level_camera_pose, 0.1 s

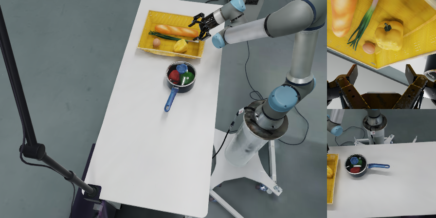R 158 1114 1077, -74 67 1, 27 31 -91, 85. Camera 1266, 0 89 46, 100 0 0
R539779519426567501527531409085

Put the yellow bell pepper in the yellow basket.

done
